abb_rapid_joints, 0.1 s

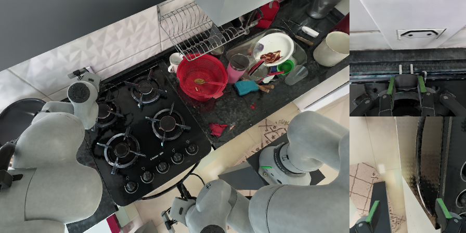R joints 112 22 -28 -150 -28 169 26, 82 2 36, 26 -1 -96, 96 -3 26, 86. L joints 144 -55 -163 -94 6 175 -34, 735 144 48, 51 0 -86, 2 -100 1, 34. Camera 139 24 904, 30 -18 -93, -52 -86 0
T_ROB_R: MoveAbsJ [111.7,21.9,-28.0,-149.9,-27.7,169.3,26.5], vmax, fine, tool0;
T_ROB_R: g_MoveTo 85.6;
T_ROB_L: MoveAbsJ [144.1,-54.6,-162.8,-94.4,6.1,175.1,-34.1], vmax, fine, tool0;
T_ROB_L: g_MoveTo 34.5;

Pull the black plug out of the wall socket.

T_ROB_R: g_MoveTo 85.2;
T_ROB_L: MoveAbsJ [145.0,-56.2,-163.9,-91.8,5.5,173.5,-32.5], vmax, fine, tool0;
T_ROB_L: g_MoveTo 0.0;
